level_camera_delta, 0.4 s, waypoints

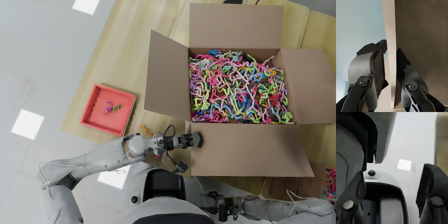R 168 1032 -259, -99 9 9, 9 0 100, 61. L 137 817 27, 99 7 11, -5 98 -20, 6. Camera 1123, 1 99 17, 100 -1 0

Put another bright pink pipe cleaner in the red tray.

R500500500500500500502 L500568462517499501494
